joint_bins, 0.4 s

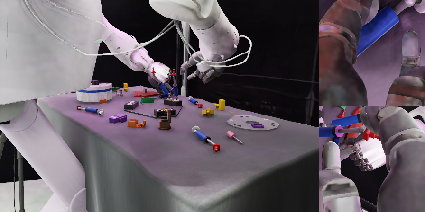R joints 77 -53 1 81 -53 24 1, 468 -129 152, -38 72 -58, -88 -8 47, 34, tips -52 -75 197, -49 -117 196, -27 -78 95, -8 -80 90, 11 -87 79. L joints 88 -17 -53 34 -128 -41 7, 639 195 25, 60 15 -78, 40 -91 13, 34, tips -52 73 194, -51 118 195, -30 81 94, -8 84 90, 10 90 79. Camera -225 -891 267, 58 78 -22, 80 -60 0

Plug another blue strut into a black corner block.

128 128 128 128 128 128 128 101 128 128 128 128 128 128 128 128 128 128 128 128 128 128 128 122 132 129 119 129 126 130 89 128 128 128 128 128 128 128 128 128 128 128 128 128 128 128
